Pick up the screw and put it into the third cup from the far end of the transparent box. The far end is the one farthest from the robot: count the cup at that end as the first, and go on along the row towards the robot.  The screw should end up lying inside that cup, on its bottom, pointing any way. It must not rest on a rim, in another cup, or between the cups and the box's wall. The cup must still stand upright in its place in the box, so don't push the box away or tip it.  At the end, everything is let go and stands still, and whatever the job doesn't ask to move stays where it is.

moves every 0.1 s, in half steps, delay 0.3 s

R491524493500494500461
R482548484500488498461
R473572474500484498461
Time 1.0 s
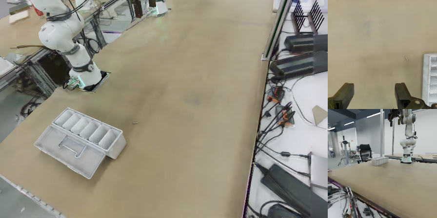C549 R477564419495600501450498413064e375512470

R463584471500482498474
R455584472499482496486
R451580475499482496500
R449578477499482494500
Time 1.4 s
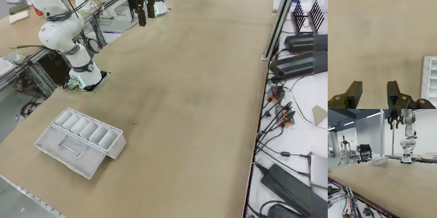C549 R476572416494600501454498411034e374512470

R449576477497482496500
R449578477497482496500
R450578477497482496500
R451578475497482496500
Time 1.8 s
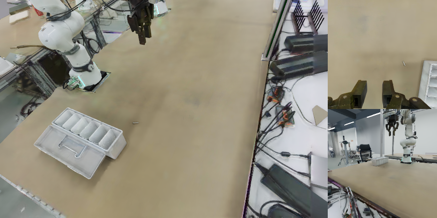C549 R472585412494600502461499408025e371512470

R451578473497482496500
R451578471495482495500
R451576473495482495500
R453576474495482495500
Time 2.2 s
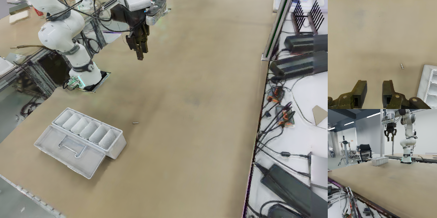C549 R467597408495600502467501406025e369511470

R453576476496482498500
R455574474496482498500
R457576472496482498500
R462580469496482498500
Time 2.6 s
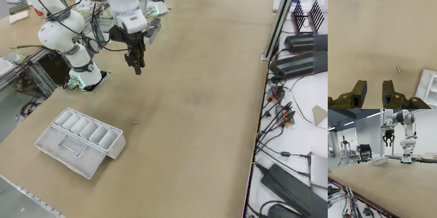C549 R461613403496600502475501403025e368511469

R464584467496482498500
R466588465496482498500
R468590466496482499500
R470592466496484499500
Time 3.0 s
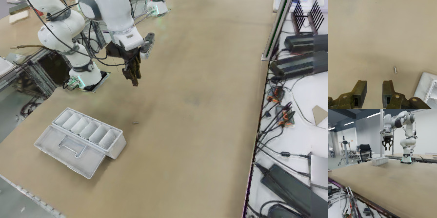C549 R455624400498600502482501402025e368512468

R472592468498484500500
R474592468498482498500
R474592468498482498500
R478592471501484496500
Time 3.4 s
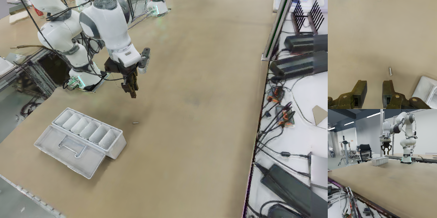C549 R450638396498600501490500401025e371512465

R479594473501486496500
R483588476502486496500
R488568482501490496500
R494558485501490496500
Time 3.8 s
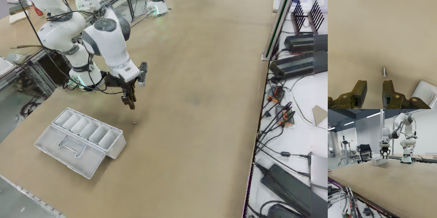C549 R445651392498600499498499400025e377514461

R497548490501492496500
R499542492501492496500
R501538494501494496500
R501534494501494496500
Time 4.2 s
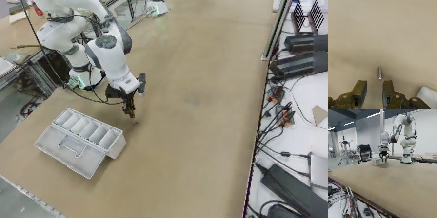C549 R443662389498600500504500400025e383517457

R502530496501496496500
R504526497501496496500
R504524499501496496500
R506522499501496494500
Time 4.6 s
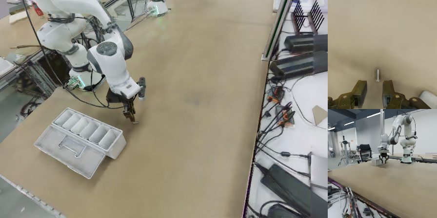C549 R441667388498600499507500400025e386519455

R506522499503496494500
R506516499
R506512499
R508506499
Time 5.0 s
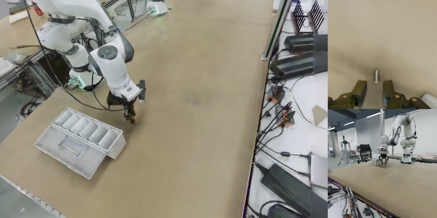C549 R441670388498600499508500400025e388520453

R510504499
R510502499
R510502499
R508502499
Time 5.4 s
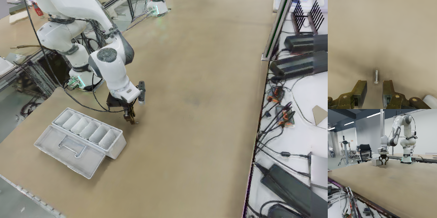C549 R440672388498600500509500400025e389521452

R504504499
R502502498
hold
hold
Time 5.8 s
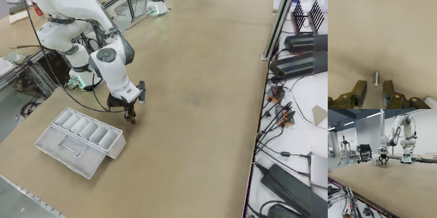C549 R441672388500600500509500400025e389521452

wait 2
R502512498
R502522498
R502528498
R500530498
R500528498
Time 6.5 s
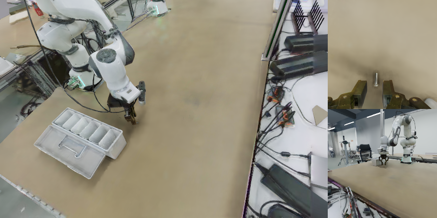C549 R442672388500600501509500400025e389521452

R501524496
R502522496
R502520496
R502514496
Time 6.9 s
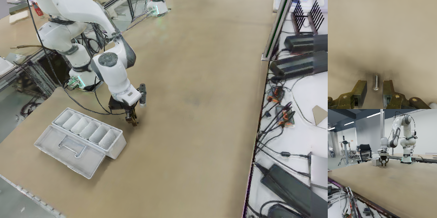C549 R442677388500600501509500400025e391523450

R502508496
R502504496
R502500496
hold
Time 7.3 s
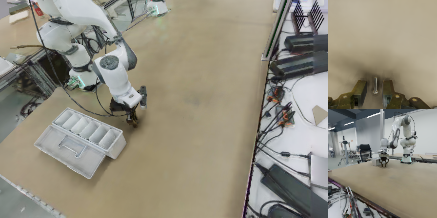C549 R442679388500600501509501400025e393524449

hold
hold
hold
hold
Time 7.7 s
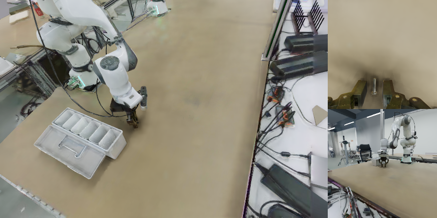C549 R442680387500600500509500400025e393524448

R500500502500500502475
R500500502500500502475
R500500502500500500476
R498500502500500502488
R495502505
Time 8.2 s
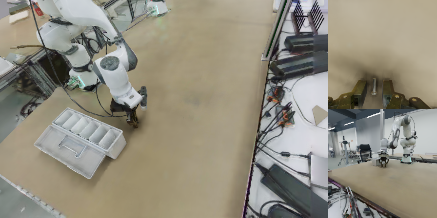C549 R442680387500600500510500400019e394524448

R495502505
R495502505
R495502505
R495502505
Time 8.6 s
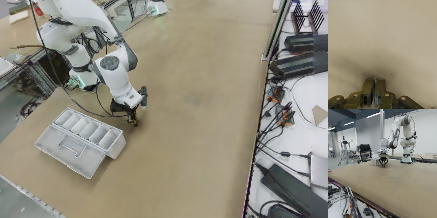C549 R442680387501600500510500400002e394524448

R495502505
R495502505
R496480503
R494460503
R480418497500512500499
R469378490498524498499
R450348477497532496499
R435336475497536494499
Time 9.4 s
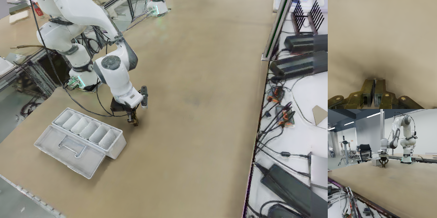C549 R442679388498600501509501400002e393524449

R412350477497538494499
R396368476497538492499
R394400474497534494499
R397424472497532494499
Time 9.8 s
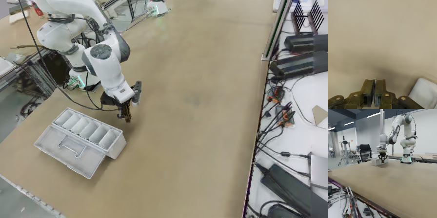C549 R437666384497600501497501400002e385519454

R407440472497528494499
R413456469497526494499
R416466465497526496499
R420472463497524496499
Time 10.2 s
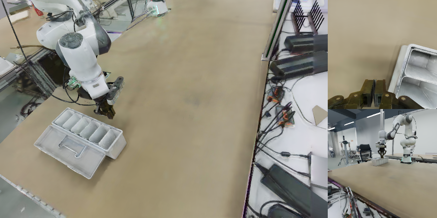C549 R422651379497600501478501402002e370513460

R441476472497518496499
R453482474497516496499
R465486475497514496499
R469490474495512495499
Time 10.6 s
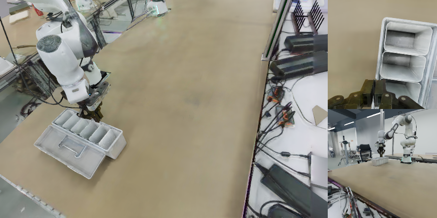C549 R408649373498600502464501407002e365512461

R473494472495510495499
R477496473495510495499
R482498471495510495499
R484500472495508495499
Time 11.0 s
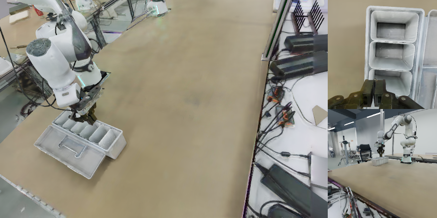C549 R402649371498600502459501409002e364513461

R486502470495508495499
R488502470495508495499
R490502470495508495499
R495498473495506495499
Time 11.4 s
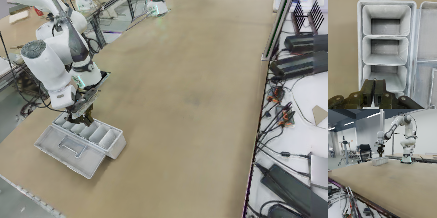C549 R399649370498600502456501410002e364513460

R499496474497506496499
R503494476497504496499
R505492476495504493499
R505492476495504493499
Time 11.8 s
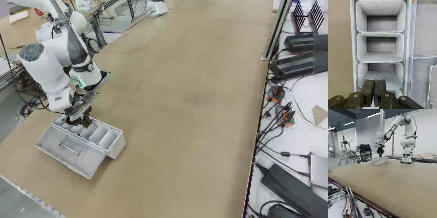C549 R397650369497600502454500411002e364513459

R505490476495504493499
R505492480497504496499
R504494486
R503498492
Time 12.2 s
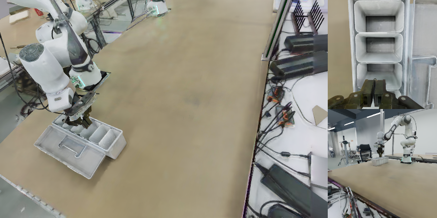C549 R397651368498600501454500411002e365513459

R504500499
R504502501
hold
hold
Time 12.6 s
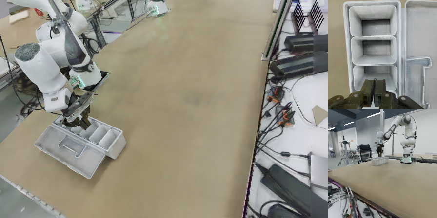C549 R397649366500600500451500413002e365513459

hold
hold
hold
hold
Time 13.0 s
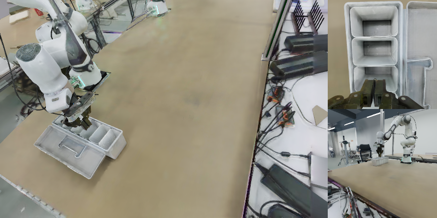C549 R398650366500600500452500412002e365513459

hold
R500530502
R502554502
R500570502
R498576504
R497570506
R497556506
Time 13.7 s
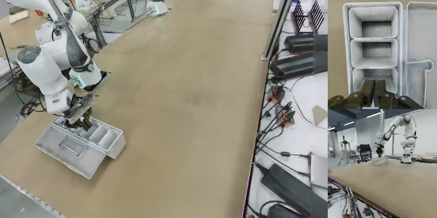C549 R398651365501600500452500412002e366513458

R497542506
R497530506
R497522506
R499518506
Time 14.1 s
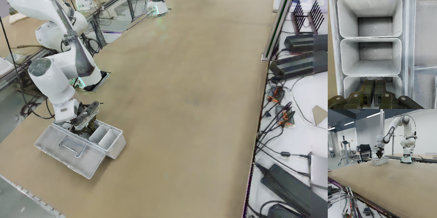C549 R398662365500600500452500412002e373516452

R499518506
R499518506
R499516506
R497512506
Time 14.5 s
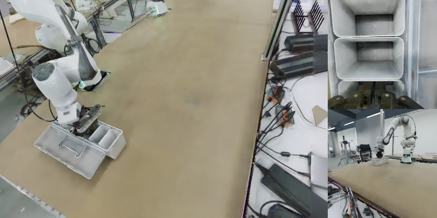C549 R398666365499600500452500412002e376518449

R497506506
R499502504
R499500504
R499500504
